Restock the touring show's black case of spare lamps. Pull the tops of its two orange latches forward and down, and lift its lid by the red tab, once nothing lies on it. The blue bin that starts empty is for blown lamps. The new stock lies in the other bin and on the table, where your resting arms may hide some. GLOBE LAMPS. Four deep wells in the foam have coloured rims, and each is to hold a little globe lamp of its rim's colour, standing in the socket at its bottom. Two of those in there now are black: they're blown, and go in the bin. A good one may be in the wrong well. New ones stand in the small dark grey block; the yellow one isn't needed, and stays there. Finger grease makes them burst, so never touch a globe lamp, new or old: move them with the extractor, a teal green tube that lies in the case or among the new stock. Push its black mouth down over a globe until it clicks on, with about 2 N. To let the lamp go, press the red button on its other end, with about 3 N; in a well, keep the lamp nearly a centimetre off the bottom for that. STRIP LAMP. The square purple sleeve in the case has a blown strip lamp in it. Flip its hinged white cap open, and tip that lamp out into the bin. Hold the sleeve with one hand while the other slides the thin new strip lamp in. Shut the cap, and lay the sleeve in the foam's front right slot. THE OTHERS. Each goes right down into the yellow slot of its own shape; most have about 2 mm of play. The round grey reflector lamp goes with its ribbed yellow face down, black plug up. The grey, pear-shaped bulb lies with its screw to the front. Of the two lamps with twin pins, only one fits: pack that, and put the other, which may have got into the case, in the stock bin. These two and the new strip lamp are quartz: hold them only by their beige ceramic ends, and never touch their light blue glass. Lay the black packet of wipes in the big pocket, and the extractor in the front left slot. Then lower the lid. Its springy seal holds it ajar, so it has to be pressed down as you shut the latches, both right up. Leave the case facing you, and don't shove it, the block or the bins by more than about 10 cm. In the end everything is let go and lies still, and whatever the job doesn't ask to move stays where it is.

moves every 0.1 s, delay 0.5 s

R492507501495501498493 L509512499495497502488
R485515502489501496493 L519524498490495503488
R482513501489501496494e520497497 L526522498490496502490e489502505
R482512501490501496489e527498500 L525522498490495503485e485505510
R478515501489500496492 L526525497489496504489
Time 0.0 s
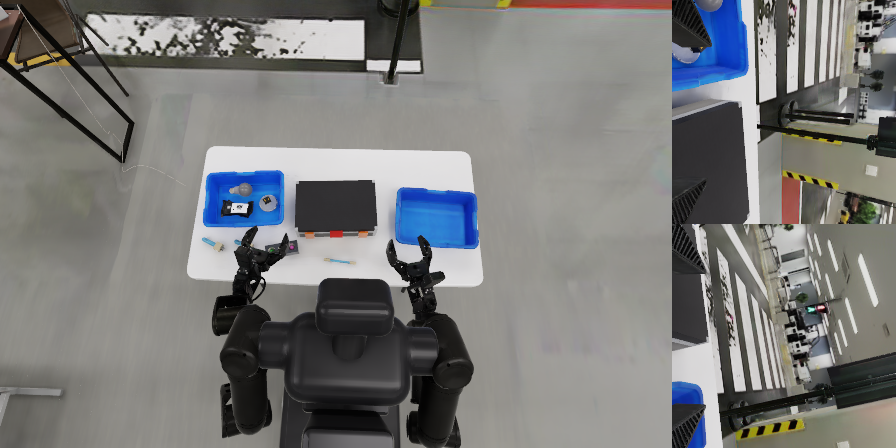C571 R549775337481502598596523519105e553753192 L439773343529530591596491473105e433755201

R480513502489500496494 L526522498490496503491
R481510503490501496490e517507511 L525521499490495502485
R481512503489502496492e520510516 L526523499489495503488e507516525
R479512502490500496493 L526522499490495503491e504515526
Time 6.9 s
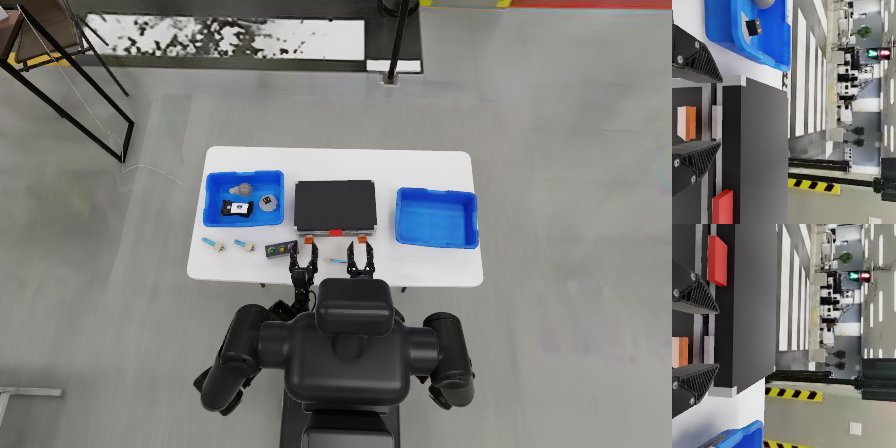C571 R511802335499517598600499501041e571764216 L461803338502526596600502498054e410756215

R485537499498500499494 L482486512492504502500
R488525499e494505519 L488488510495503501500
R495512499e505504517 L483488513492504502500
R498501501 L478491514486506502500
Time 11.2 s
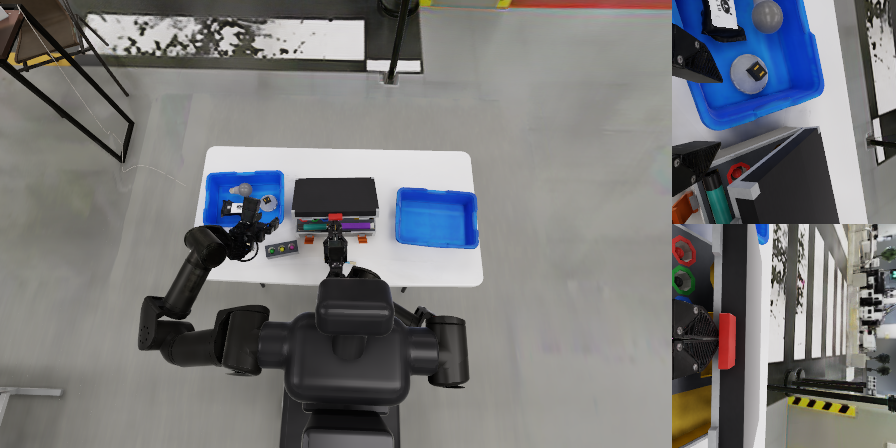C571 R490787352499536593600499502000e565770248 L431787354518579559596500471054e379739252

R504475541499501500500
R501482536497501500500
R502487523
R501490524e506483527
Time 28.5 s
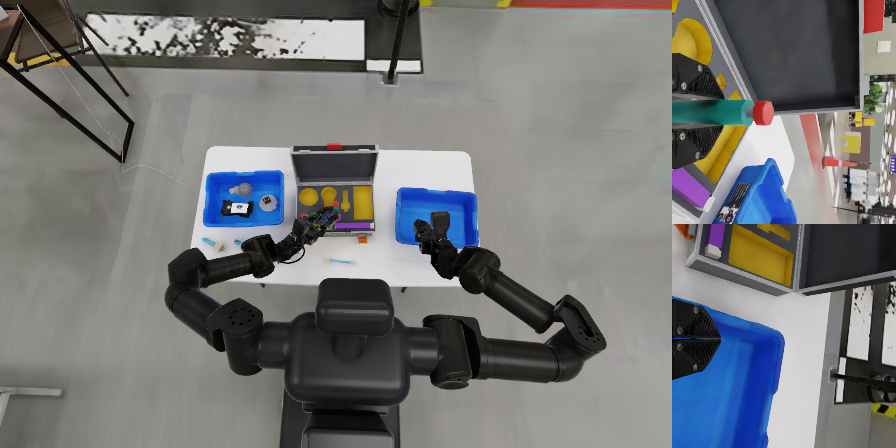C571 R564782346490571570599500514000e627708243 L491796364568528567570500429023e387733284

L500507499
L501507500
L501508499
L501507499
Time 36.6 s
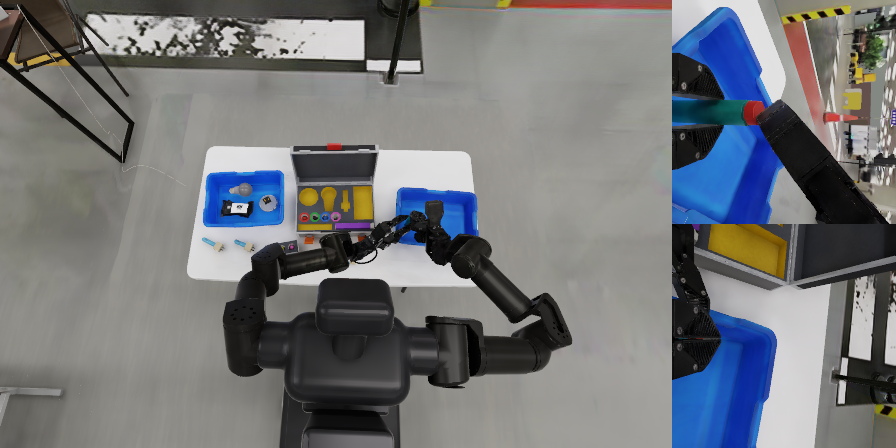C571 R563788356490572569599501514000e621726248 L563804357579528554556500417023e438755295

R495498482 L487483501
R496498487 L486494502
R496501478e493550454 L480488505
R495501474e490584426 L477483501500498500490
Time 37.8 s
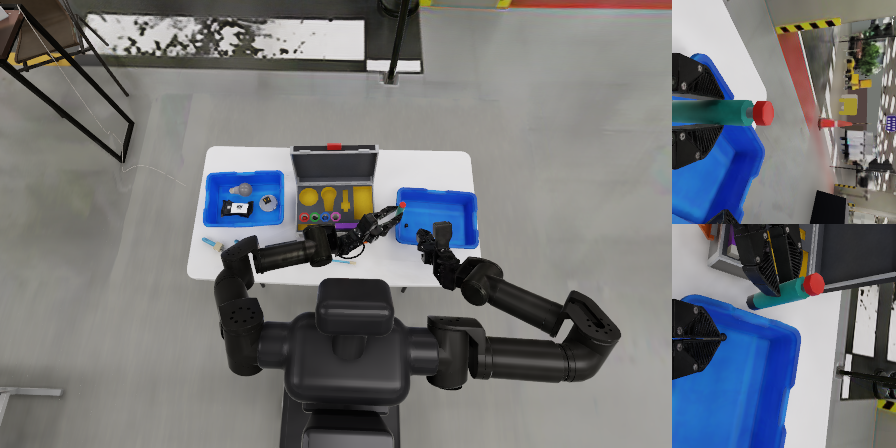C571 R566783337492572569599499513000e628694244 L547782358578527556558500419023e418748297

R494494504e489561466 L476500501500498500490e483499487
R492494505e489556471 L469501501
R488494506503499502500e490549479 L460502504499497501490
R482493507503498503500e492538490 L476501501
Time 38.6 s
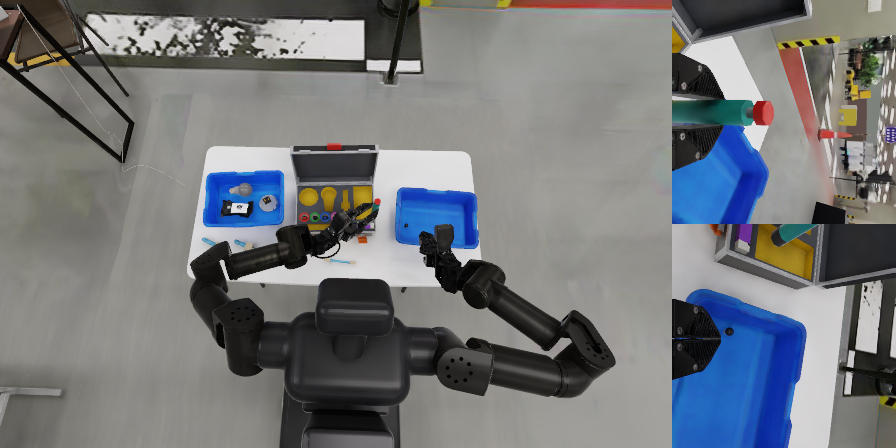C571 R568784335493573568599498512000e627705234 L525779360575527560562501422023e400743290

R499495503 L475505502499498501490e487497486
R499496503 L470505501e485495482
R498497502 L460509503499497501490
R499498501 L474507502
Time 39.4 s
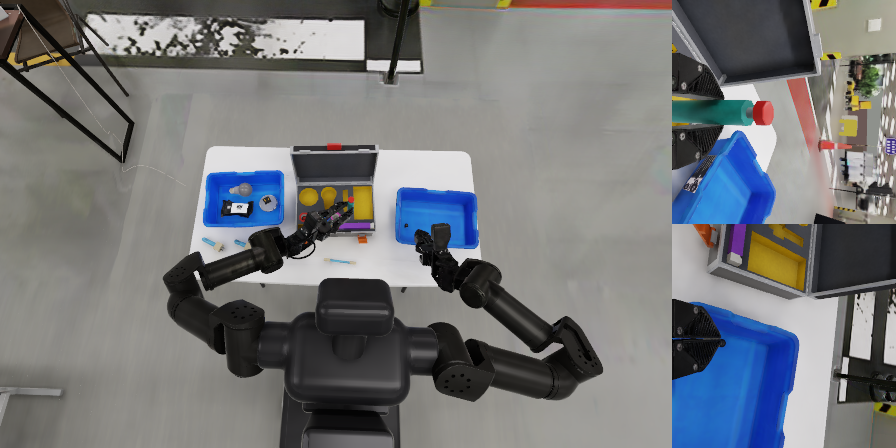C571 R564782337490571570599500514000e625714232 L502779362573527563565501424023e386736280

L475513501
L470514502500498500490
L464519504499497502490
L476515501
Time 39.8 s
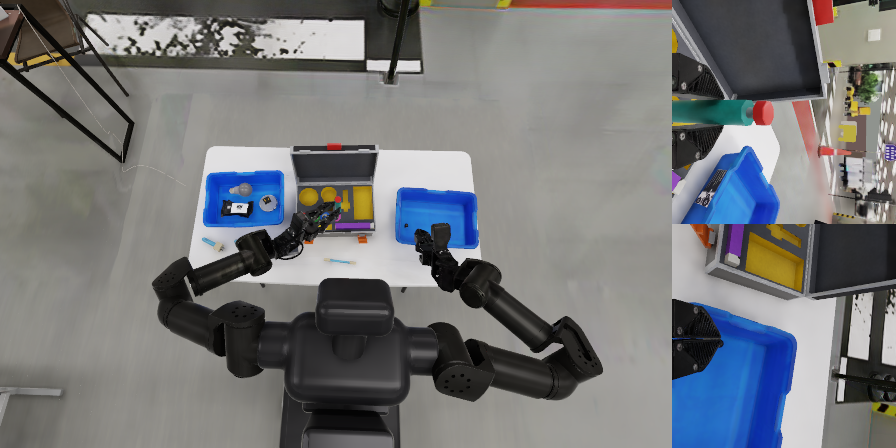C571 R564782337490571570599500514000e625714232 L491781362571527565567500426023e381733275

L482515501
L485518500499499500490e501507493
L486519499e502508493
L490515499
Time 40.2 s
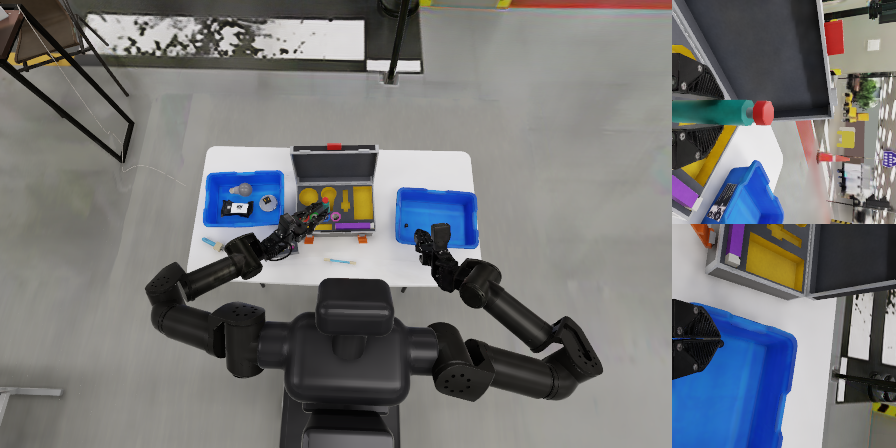C571 R564782337490571570599500514000e625714232 L481784363570526566569500427023e379730272

L492511501500499501490
L493510500
L493510499
L493511499
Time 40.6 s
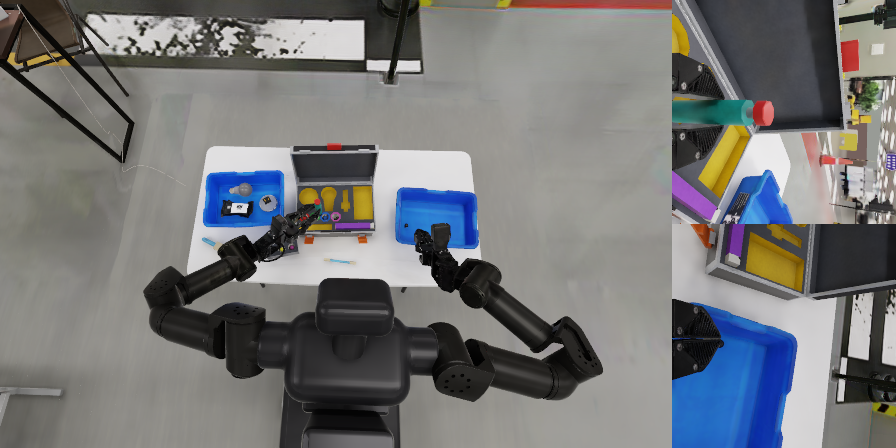C571 R564782337490571570599500514000e625714232 L474789364569527567569500428023e378730269

L494510499
L495509499
L497507498
L498506498
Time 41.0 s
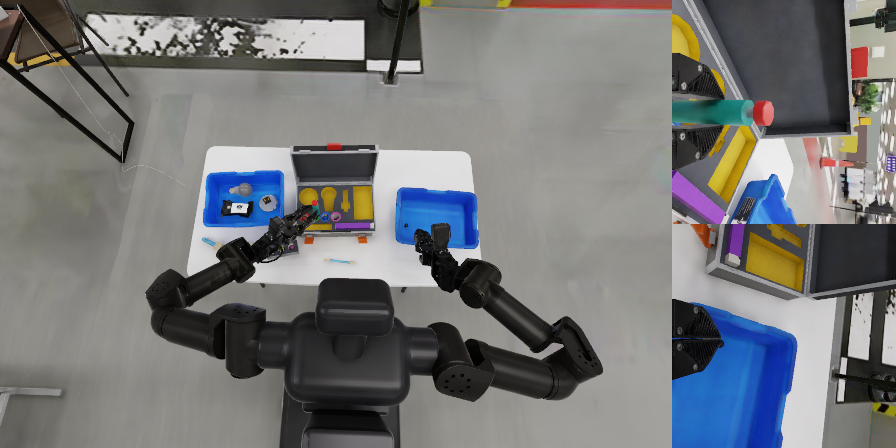C571 R564782337490571570599500514000e625714232 L472792364569527568570501429023e378732269

L499504498
L499504498
L499504498
L499504498
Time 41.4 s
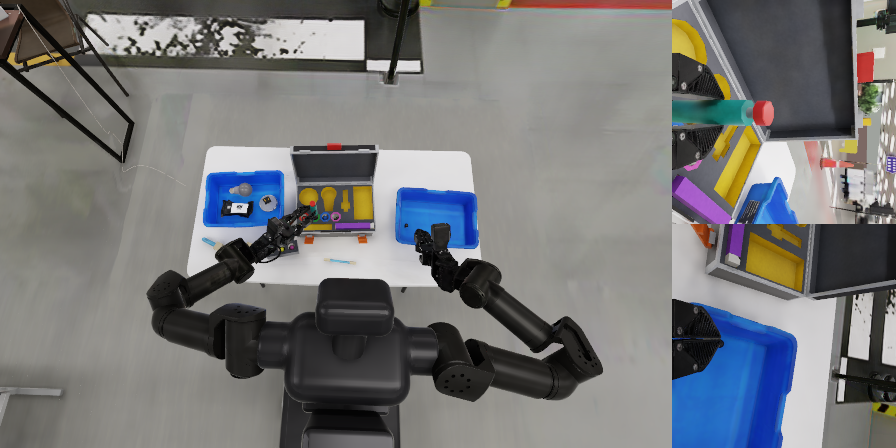C571 R564782337490571570599500514000e625714232 L470794364569527568570501429023e379733268

L499503499
L499502500
hold
hold
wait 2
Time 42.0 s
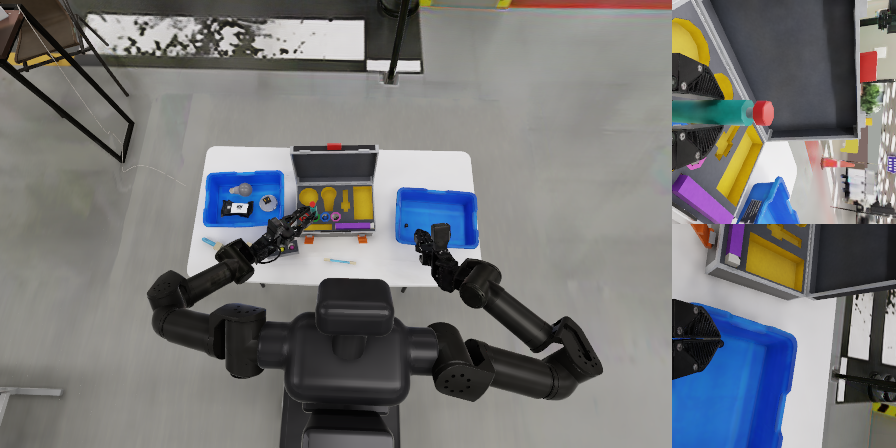C571 R564782337490571570599500514000e625714232 L470795364569527568570501429023e379733268

L499501499
L499501498
L499501497
L499501498
L499503499
L499505500
L500507500
L501507499
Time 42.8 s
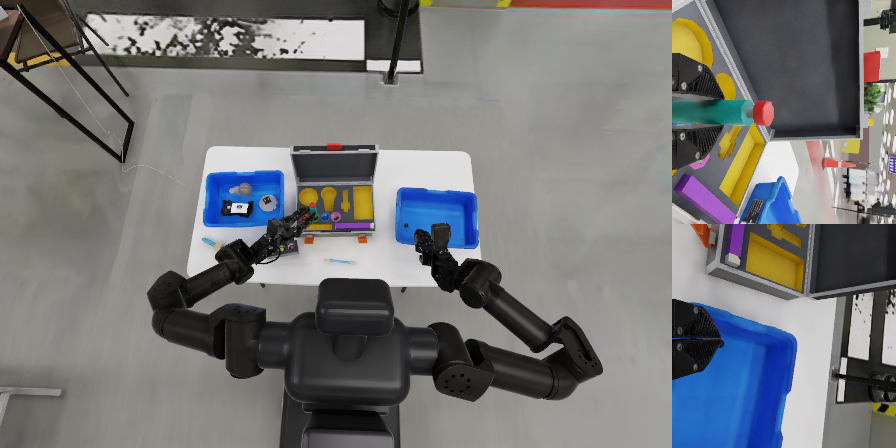C571 R564782337490571570599500514000e625714232 L470796364569528567570500429023e379733268

L500506499
L500506499
L500508500
L500507499
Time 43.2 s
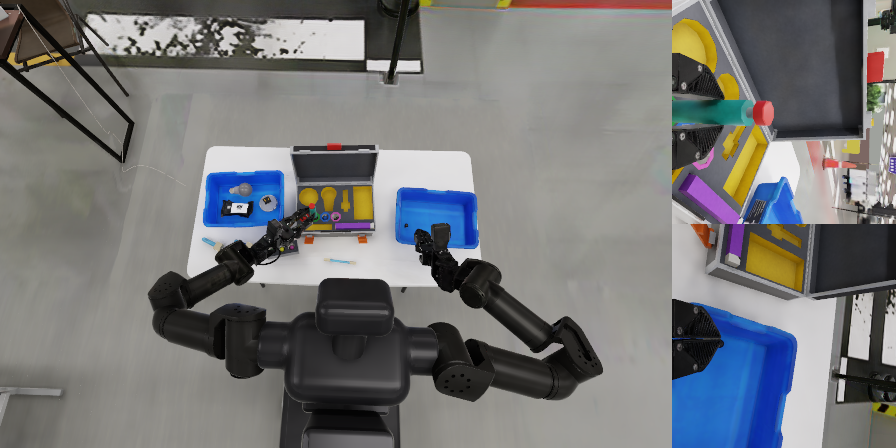C571 R564782337490571570599500514000e625714232 L469797363568528568570501429023e379734268

L500507499
L500508499
L500507499
L500505500
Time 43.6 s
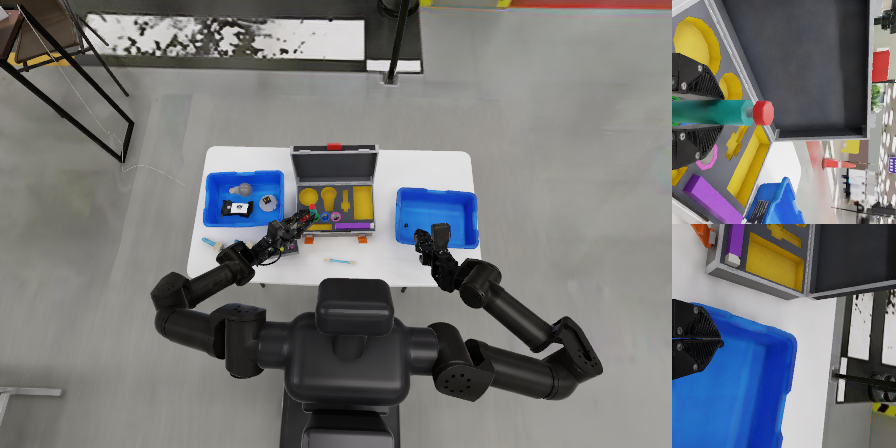C571 R564782337490571570599500514000e625714232 L469800363568527568570501429023e380735268

L499506500
L499506499
L498506498
L499506498
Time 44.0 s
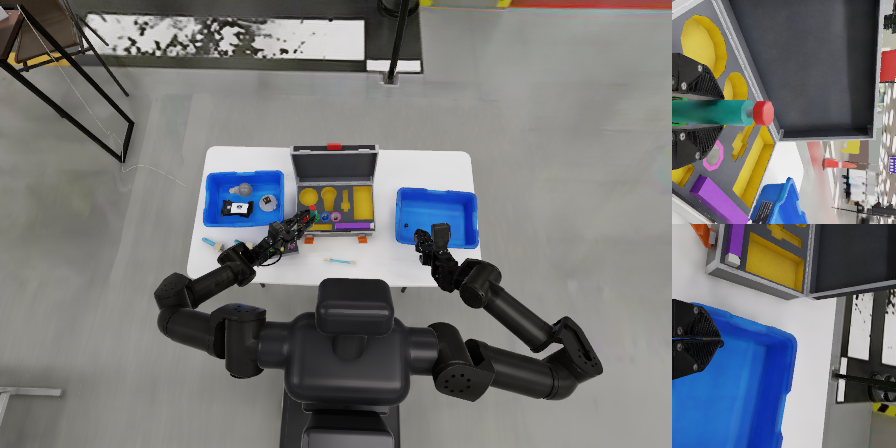C571 R564782337490571570599500514000e625714232 L469802363568527568570501429023e381737268

L499506498
L499506498
L500500500500500500490
hold
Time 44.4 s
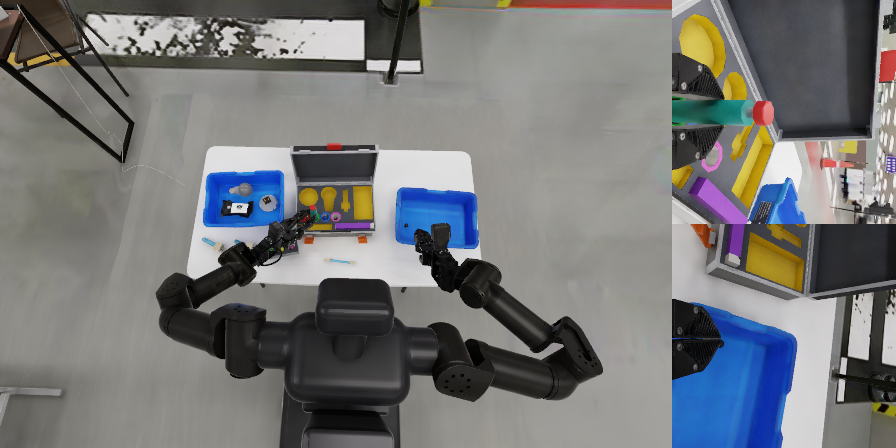C571 R564782337490571570599500514000e625714232 L470802364569526568570501429023e382738268

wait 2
L500492501
L500483502
L500469503
L501460503
L501471503
Re502494504 L511476500
Re502493504 L521476497500501500490
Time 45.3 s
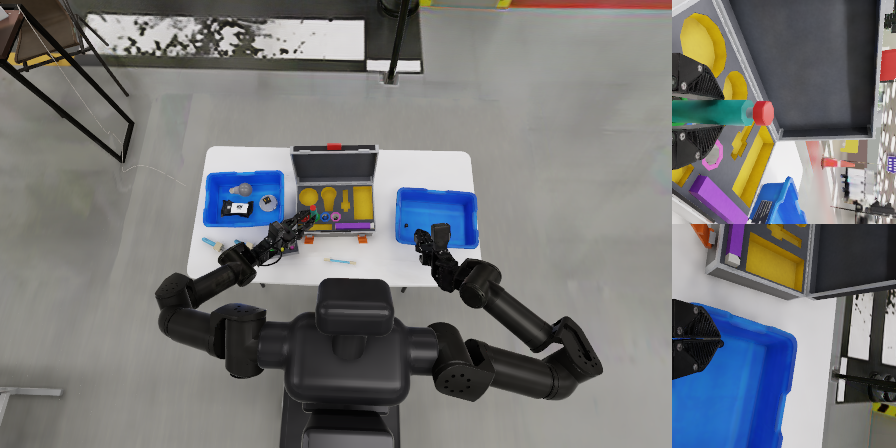C571 R564782337490571570599500514000e625714232 L470801363569527567570500429023e381736268

L527467497
L517475500
L519478499501501500490
L524479498501502500490
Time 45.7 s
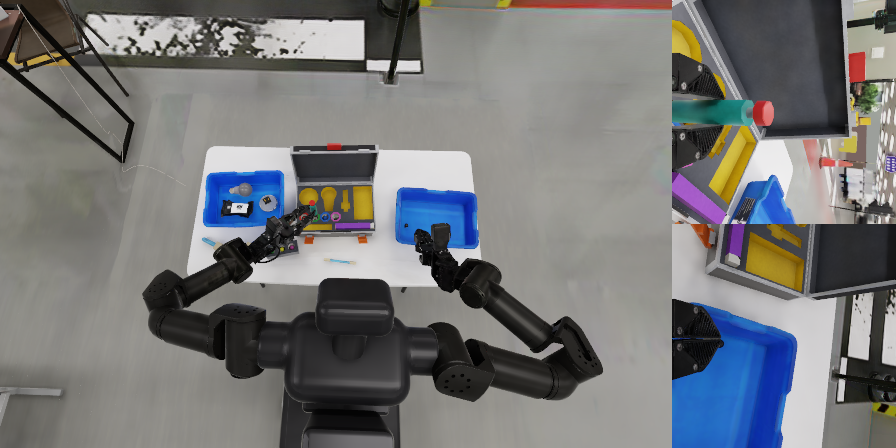C571 R564782337490571570599500514000e625713232 L470791364569527568570500429023e377730268

L532471496502502499490e505506505
L523480498
L524482497501502499490
L528485496
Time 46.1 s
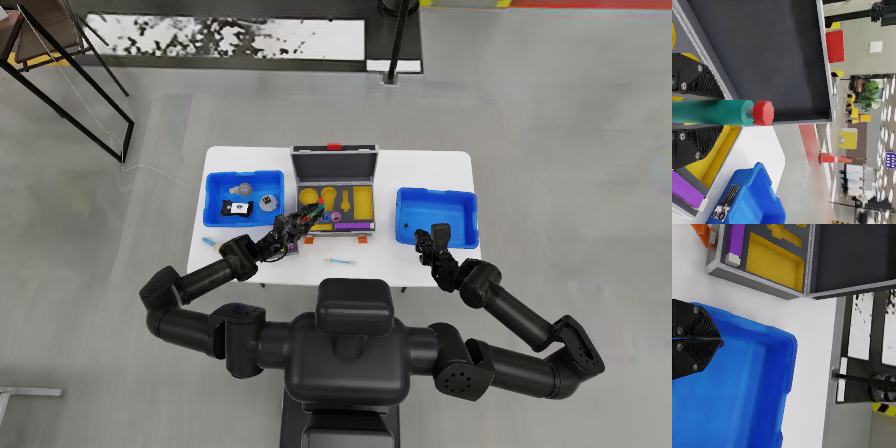C571 R564782337490571570599500514000e625712232 L479783362569528566569500428023e377729269

L536479495501502499490
Re502495503 L526484497
Re502494503 L525488497501502499490
L530491496
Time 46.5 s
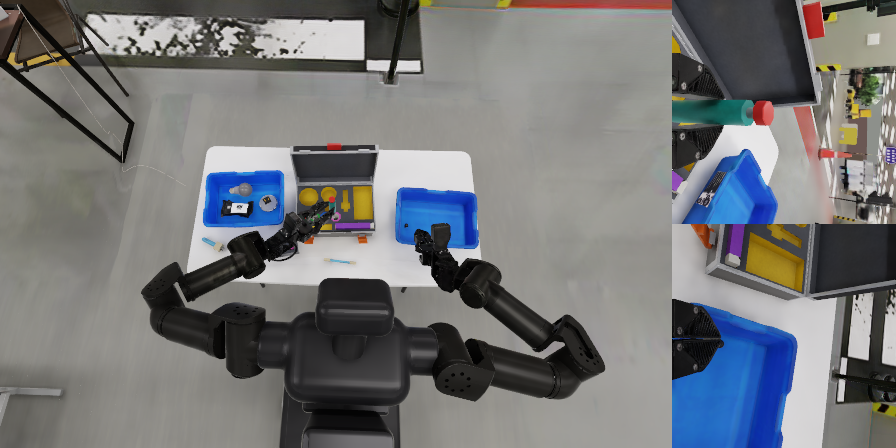C571 R564782337490571570599500514000e626712232 L488776360571528565567501426023e379730271

L538489493500502499490
L527491495
L526494496501502500490e517516507
L531497496e522519508
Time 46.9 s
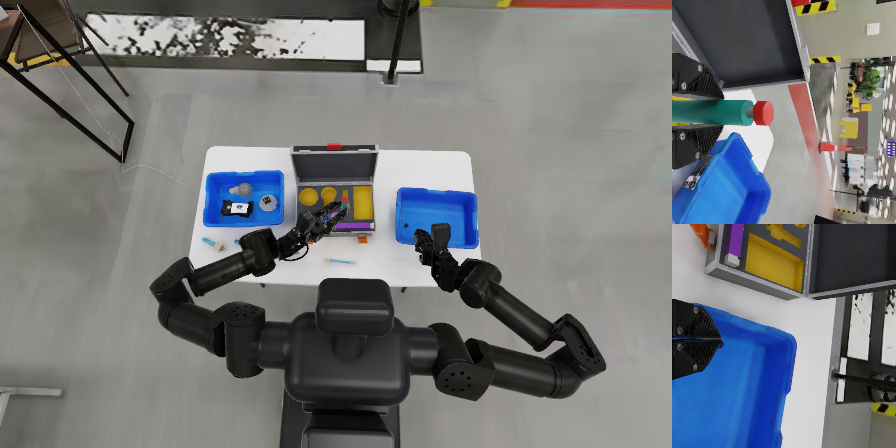C571 R564782337490571570599500514000e626711233 L500772359572528563566500425023e382734275

L537496495500502499490
L525497497
L525499498
L530504497501501500490
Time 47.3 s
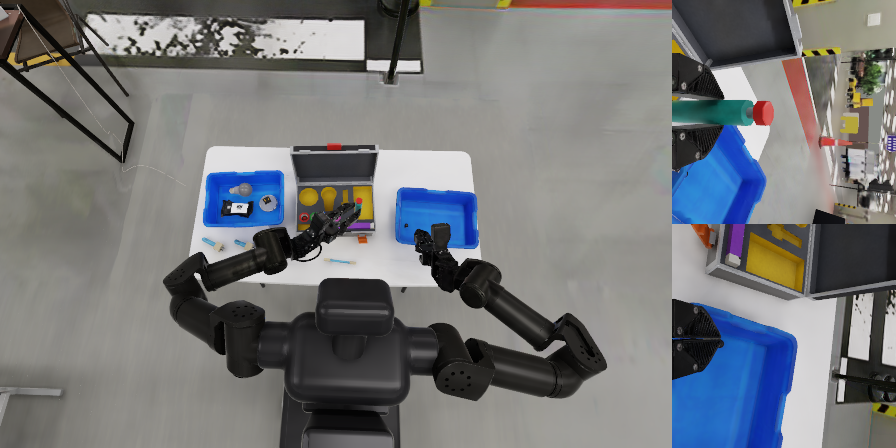C571 R564782337490571570599500514000e626711233 L511770356574528561564500423023e389739280

L537504493500503500490
L524503497
L523504498e521513501
L527510498501501500490e526516500
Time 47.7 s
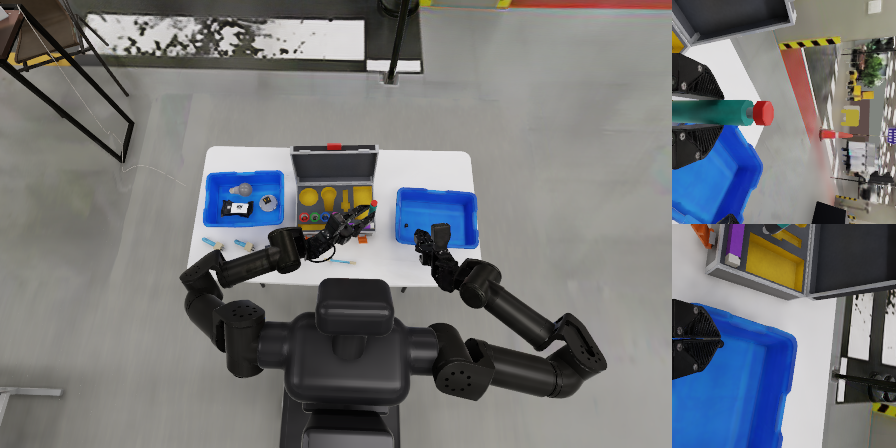C571 R564782337490571570599500514000e626710233 L524769354575528560562500422023e397745284

L534513494
L523510496500501500490
L522512495499502500490
L525517497
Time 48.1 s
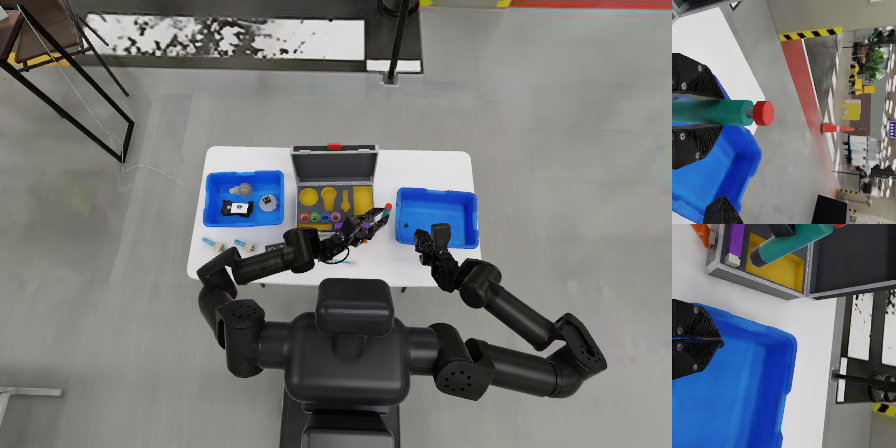C571 R564782337490571570599500514000e626710233 L535771352577529558560500420023e407750287

L530520495500502500490
L521514496
L517518497
L519523498
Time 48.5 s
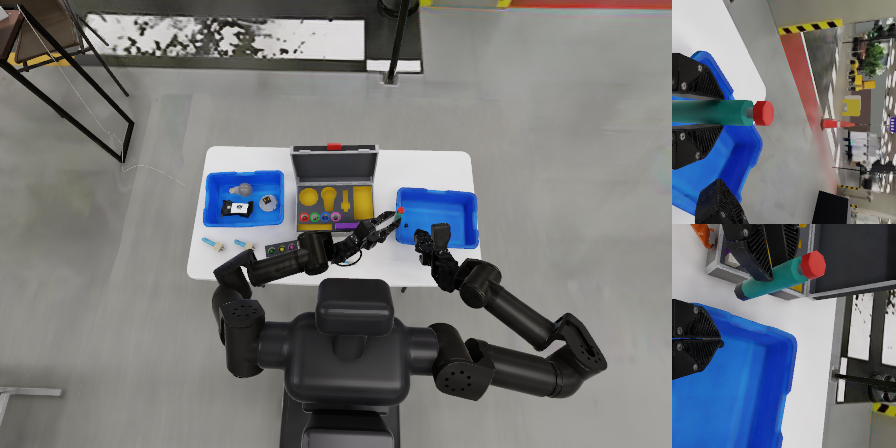C571 R564782337490571570599500514000e626710233 L546776350578529556558500419023e416755287

L522531494500502501490
L514521497
R499500508 L505523500e510506492
R498501516 L501529501
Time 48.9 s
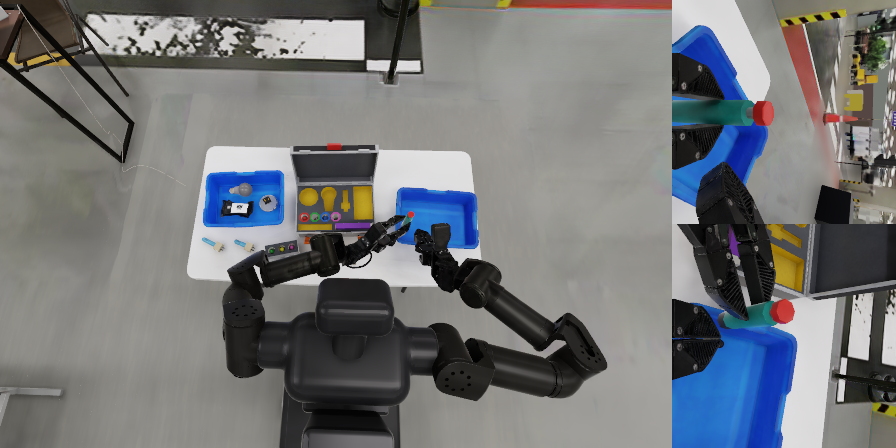C571 R564782337490571570599500514000e626710233 L556783349579529554557500418023e425758287

R499501520e505464544 L499537500
R500502514e502471534 L499527500
R498507513 L500512500
R498510514
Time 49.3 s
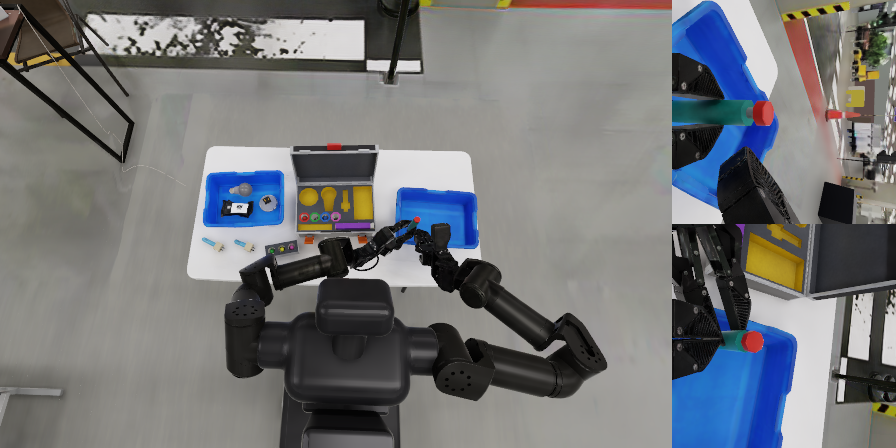C571 R563782338490571570599500514000e626709235 L562793348580529553555501417023e432760286

R498510514 L501497501
R499509509 L501497501
R500508505 L501498501
R501508501 L500498501
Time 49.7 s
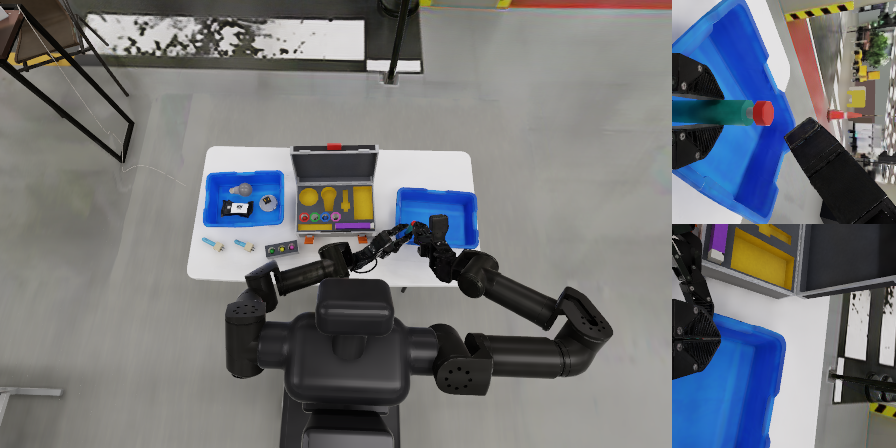C571 R562782345490570571599500514000e627699249 L562804348579530553556501417023e435763283

R500506499
R500506499
R500507500 Le499497506
R501506500 Le498496507
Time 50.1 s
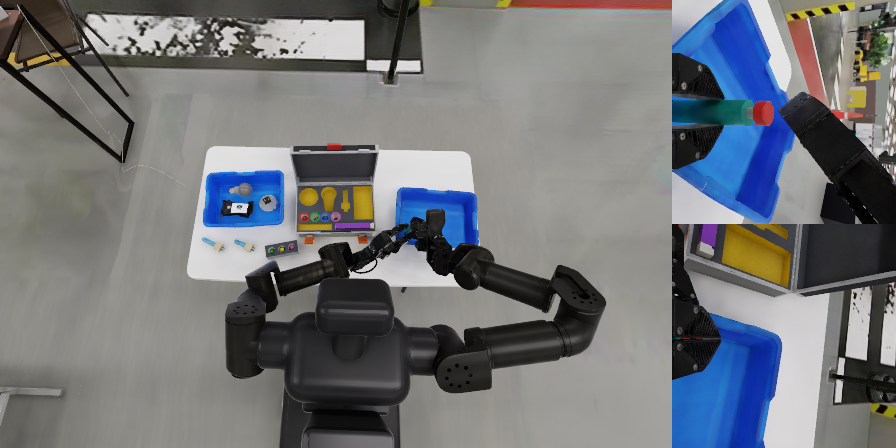C571 R562785349490570570599500514000e626693260 L562804348579530553556500417023e435763282

R500506499
R501508499
R501507498
R501505498
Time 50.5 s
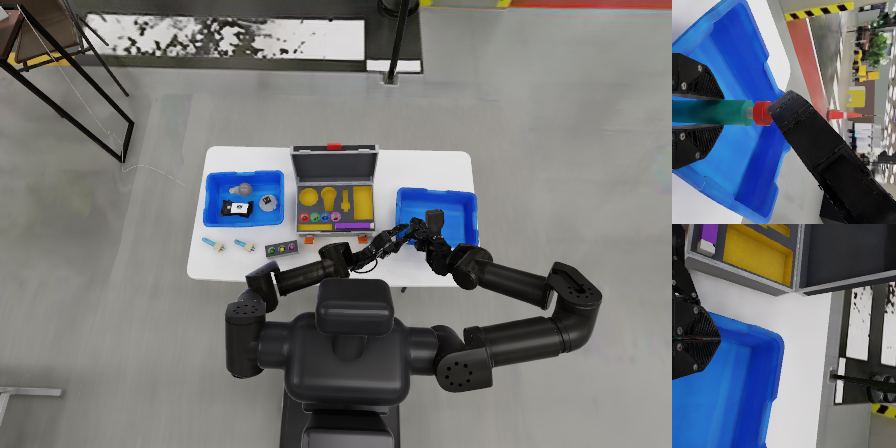C571 R562787350490570570599500514000e625693262 L562804348579529553556500417023e435763283

R500502499
R500502499
R500502499
R501502498
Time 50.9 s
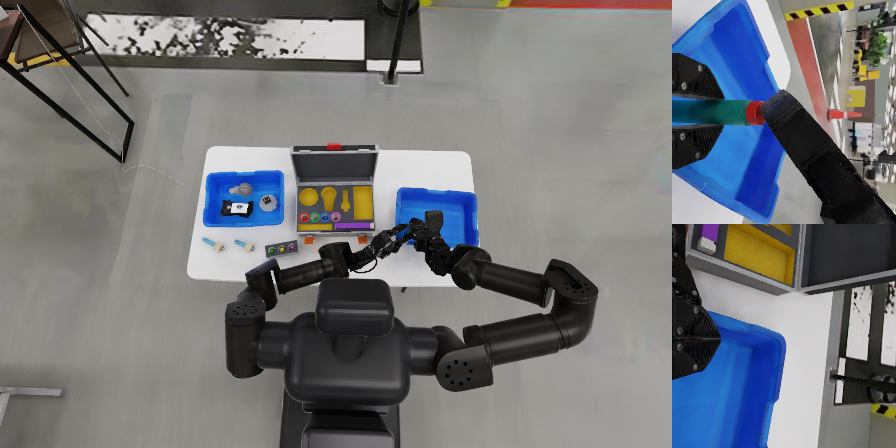C571 R562789350490570570599500514000e624693264 L562804348579529553555501417023e435762284

R501502499
R500501499
R502489491
R503476483
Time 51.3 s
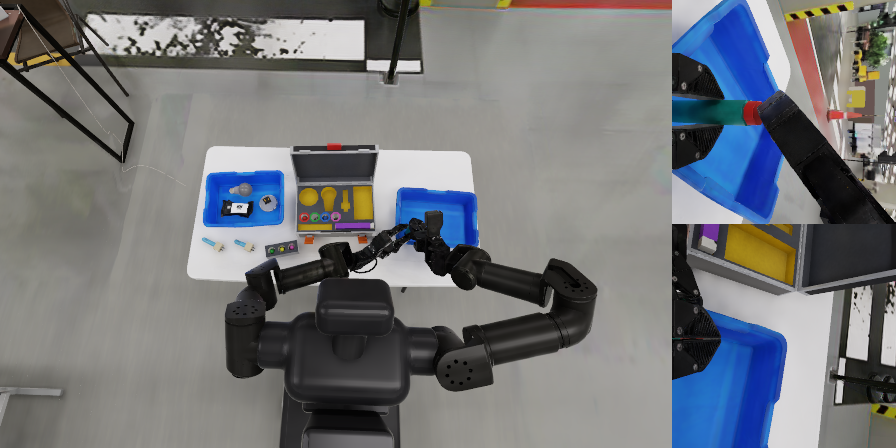C571 R562790350490570570599500514000e625694263 L562804348579529553556501417023e435762284

R500479489
R498484490 L500486499
R501489482 L499472499
R501489477 L499460501
R500488487 L499473501
R499491497e499503490 L486482499500499500490
R499495502e501495502 L472488497499497500490
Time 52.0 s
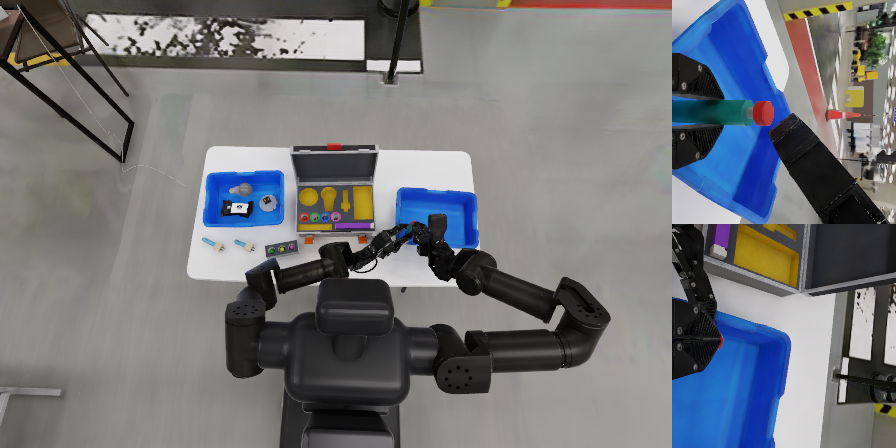C571 R563785344490571569599500514000e627698250 L562803348579529553556501417023e434761285

R498498502 L465486497500497500490
R498498501 L479491495
R499498501 L478494496499499500490
R500497501 L470495495499498500490
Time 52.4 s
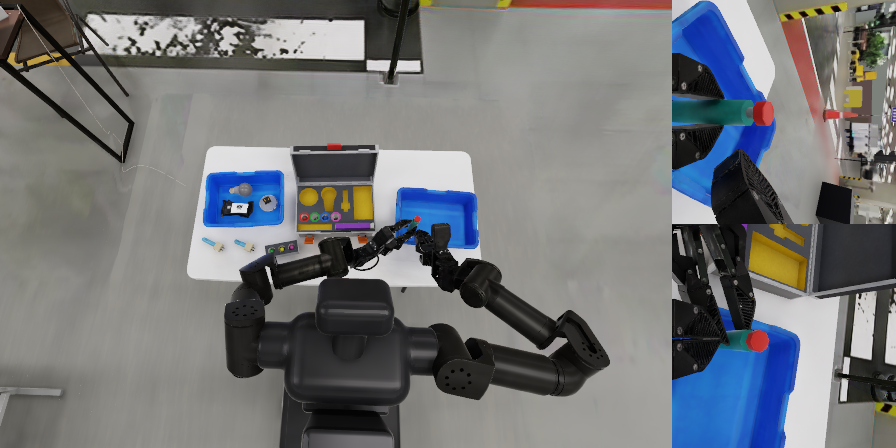C571 R564782337490571570599500514000e627708235 L562791348580529553556500417023e430759287

R500498501 L462495496500497501490
R499498501 L475496495
L476496495499498500490e480498486
L469496495499497500490e475496482
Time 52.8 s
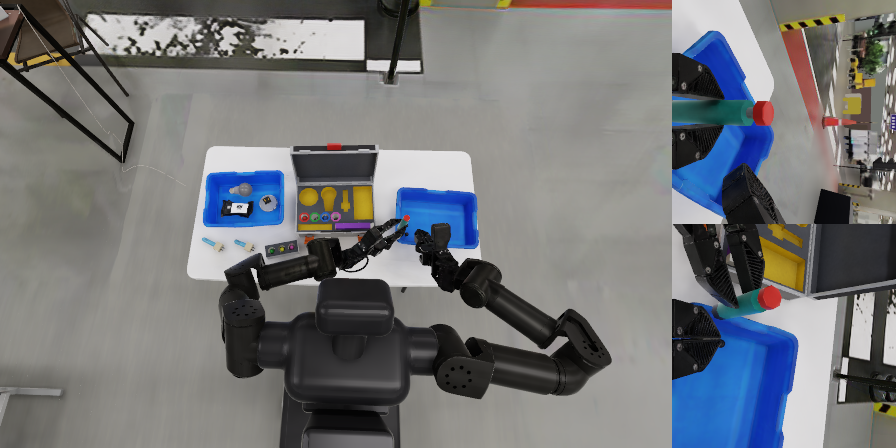C571 R564782337490571570599500514000e627707235 L551785347578528556558500419023e420757286

L462497495499497501490
L474498496
L474498496500498500490
L468499495500497500490
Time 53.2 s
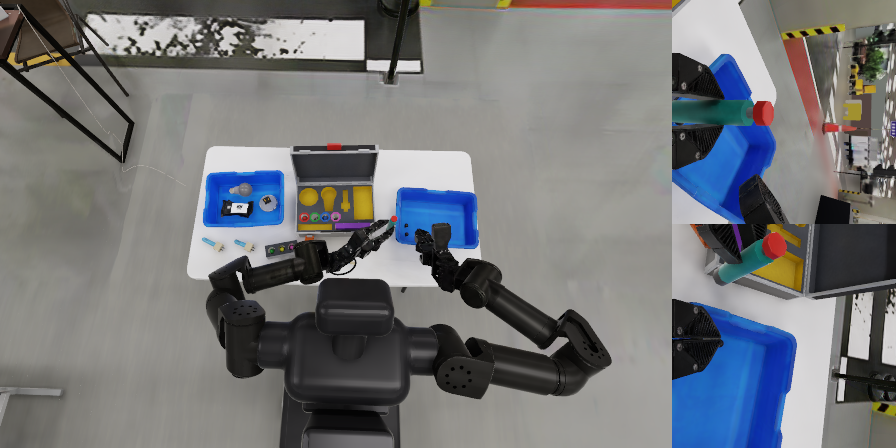C571 R564781337490571570599500514000e627707235 L540783345576529558561500420023e409755282

L462501495499497501490
L475500496
L475500496500498500490e482490484
L469500494500498500490e479487480
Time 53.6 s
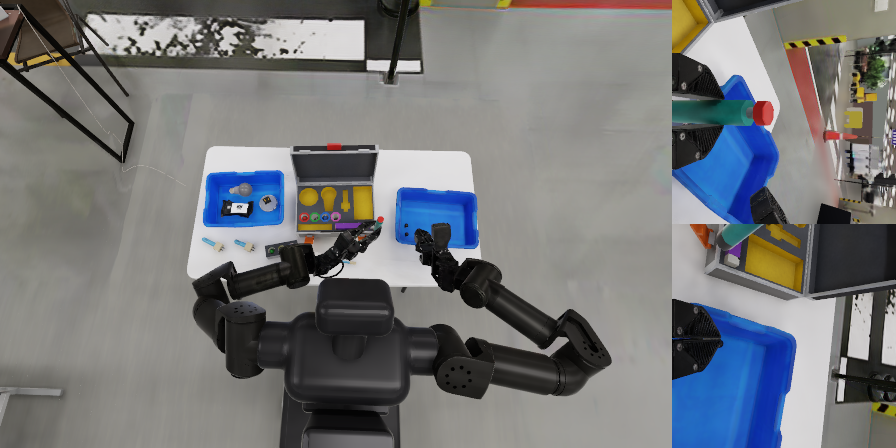C571 R564781337490571570599500514000e627707235 L528780344574529560563500422023e400752277

L462503494499497501490
L474502496
L474503495499498500490
L468502494499498500490
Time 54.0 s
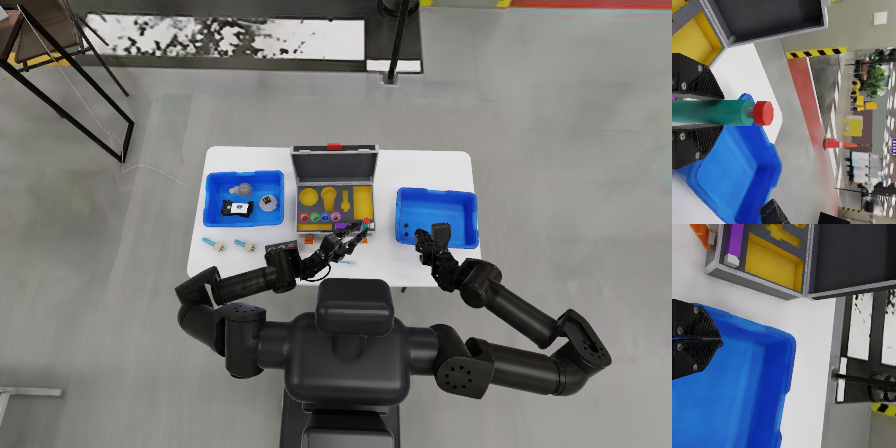C571 R564781337490571570599500514000e627707235 L516779343572529563566500425023e391746272

L462505494499497501490
L475503495
L474505495499499501490
L468503494500498500490
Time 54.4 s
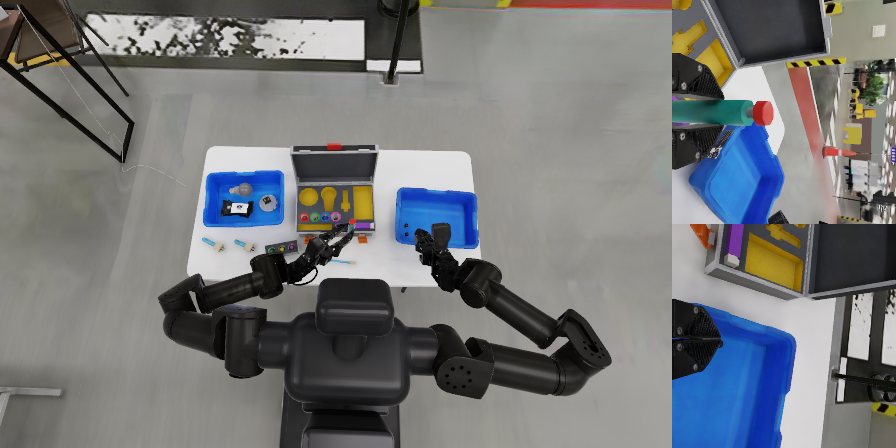C571 R564781337490571570599500514000e627707235 L504779341570528566568500427023e383740266

L461507494499497501490
L474508495
L473508495499498501490
L468507494499498501490
